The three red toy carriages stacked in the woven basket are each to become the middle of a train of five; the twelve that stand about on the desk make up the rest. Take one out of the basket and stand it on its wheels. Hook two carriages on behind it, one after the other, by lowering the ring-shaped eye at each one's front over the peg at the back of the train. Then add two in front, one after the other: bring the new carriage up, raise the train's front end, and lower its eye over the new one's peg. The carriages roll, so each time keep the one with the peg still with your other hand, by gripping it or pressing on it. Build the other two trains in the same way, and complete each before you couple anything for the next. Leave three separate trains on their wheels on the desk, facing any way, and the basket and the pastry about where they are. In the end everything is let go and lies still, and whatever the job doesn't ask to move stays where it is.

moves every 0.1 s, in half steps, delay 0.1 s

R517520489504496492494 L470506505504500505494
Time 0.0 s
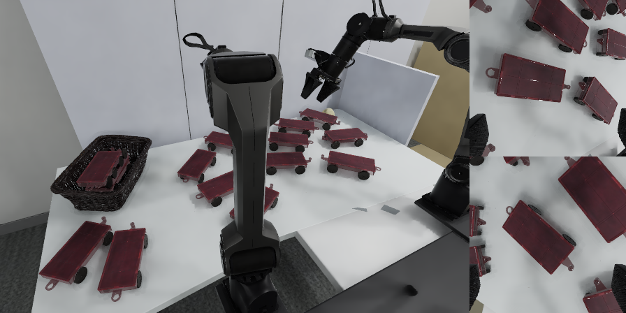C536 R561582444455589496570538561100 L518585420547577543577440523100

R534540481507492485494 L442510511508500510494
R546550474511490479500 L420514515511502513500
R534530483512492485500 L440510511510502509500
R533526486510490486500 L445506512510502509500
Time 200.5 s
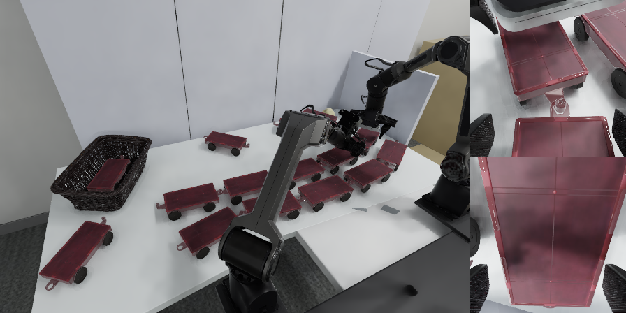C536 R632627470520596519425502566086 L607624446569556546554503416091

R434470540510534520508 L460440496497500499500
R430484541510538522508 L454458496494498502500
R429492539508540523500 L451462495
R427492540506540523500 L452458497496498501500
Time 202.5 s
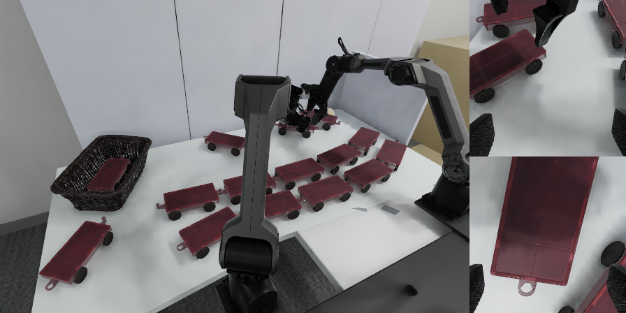C536 R577622490477596514506487599093 L553606450556559558569506427091

R426484519491522527500 L431502487497496503500
R429484516490520525500 L424502485497496503500
R433484514492520524500 L422504484497498503500
R448486511494516519500 L444504487
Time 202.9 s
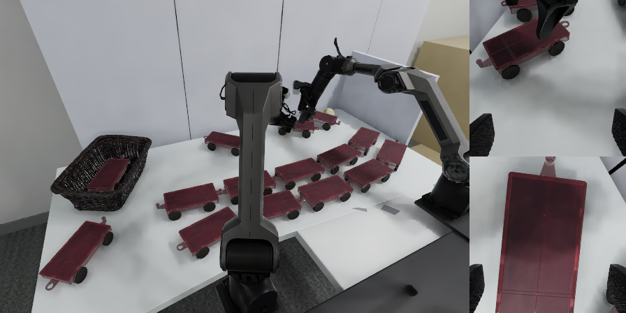C536 R566621492467594510517495598093 L540606450552561560573506431091

R459486511497512514500 L450504486496500501500
R466484511496510512500 L450502485495498504500
R474484510499508509500 L440502482495498504500
R481484507501506508500 L428502480495496504500
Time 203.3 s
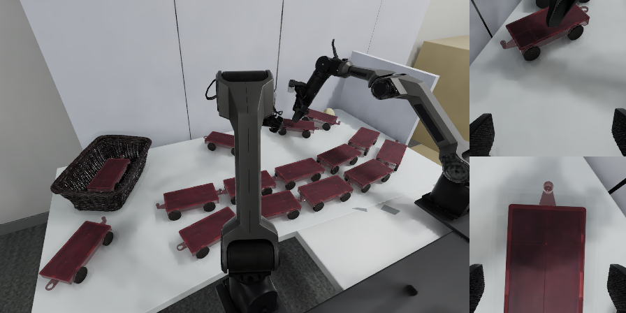C536 R561621493462592509522500597093 L529606449548562562575508434091

R488486507502506506500 L420504480494494502500
R488486509502504506500 L442504483494498502500
R490486508504504505500 L446504482494498502500
R490486508504504505500 L439504480492496503500
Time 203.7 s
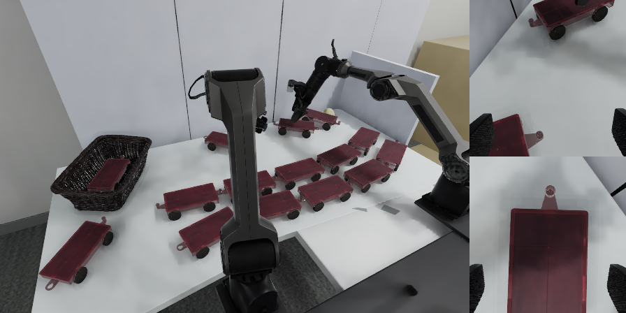C536 R560621493461592508523501597093 L515606447543564563578509438091

R492488507504504505500 L430504477492494501500
R492488507503504503500 L446504480494496500500
R496490506 L444504480494496500500
R497490503 L439502478492494501500
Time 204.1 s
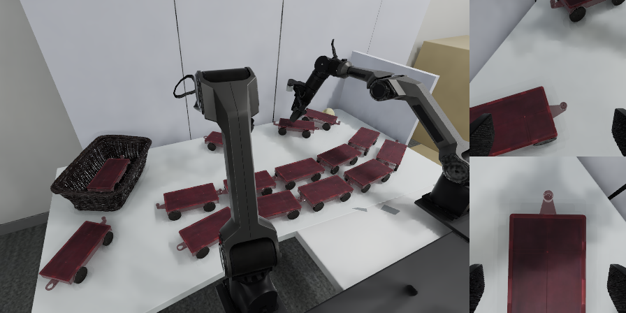C536 R559621493460591509525501597093 L503606445538567564581509442091

R500496504 L431504474492494501500
R501496504 L446500480494496502500
R501496504 L444498482494496502500
L437496481494494502500
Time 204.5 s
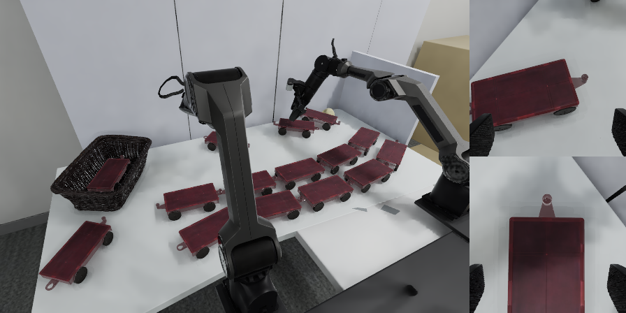C536 R559620493460591510525501597093 L491607442534569564584509446091

L428496480492492503500
L444496482494494500500
L442496481494494500500
L439500478492494501500
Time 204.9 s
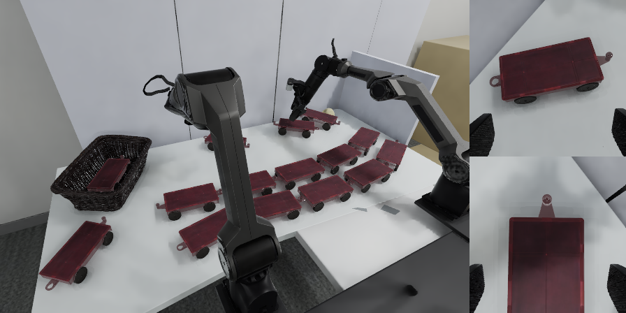C536 R559620493460591510525501597093 L480606439529572564586510450091

L432502476492492501500
L446504480492494501500
L443508478492494501500
L437510474489492500500
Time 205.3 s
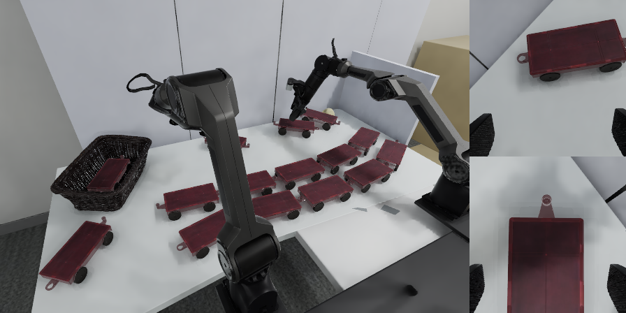C536 R559620493460591510525501597093 L468605436523574564589511455091

L430510473489490500500
L444510476491492499500
L444510476491492499500
L439510474489492500500
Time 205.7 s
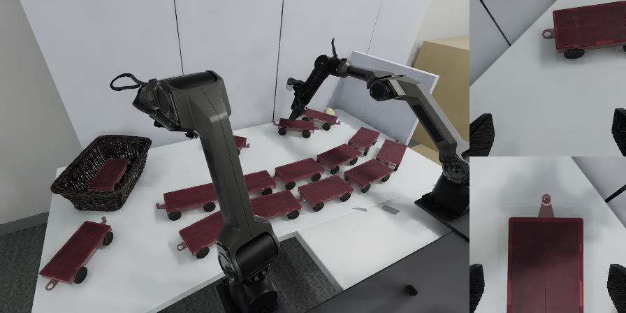C536 R559620494460591510525500597093 L457605433518576562591511460091

L431508468489490500500
L445510473489492500500
L445510471489490500500
L439510469489490498500
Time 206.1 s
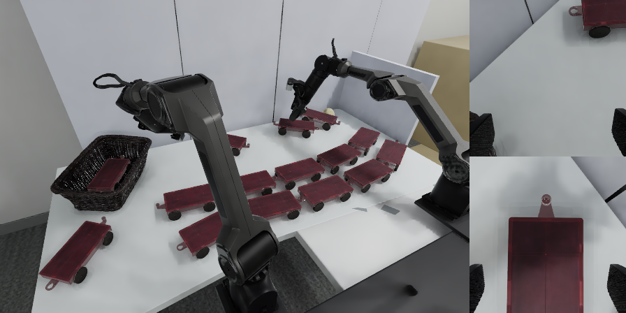C536 R559620494460591510525500597093 L445605428512579561593512466091

L432510466489488498500
L445510471490490497500
L446510469489490498500
L441510467489488498500
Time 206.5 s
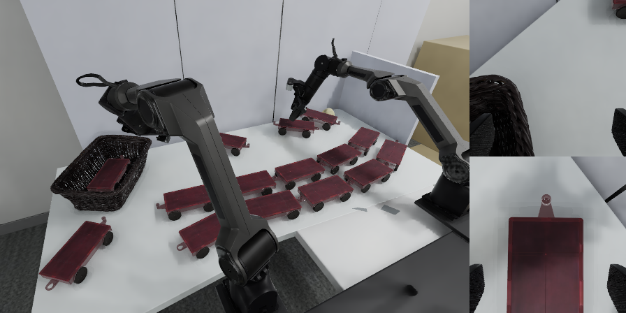C536 R559620494460591510525500597093 L434605424507581558595511472091

L433510463487486499500
L446510469489490500500
L447510466489490498500
L442510464489488498500
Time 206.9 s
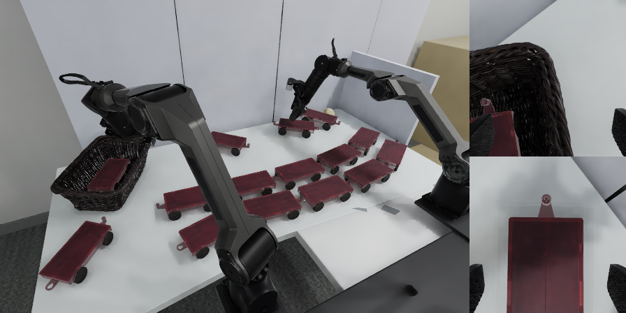C536 R559620494460591510525500597093 L424605419502584555597512478091

L431512457487484499500
L446512464489488498500
L453516466489488498500
L459518470490490497500
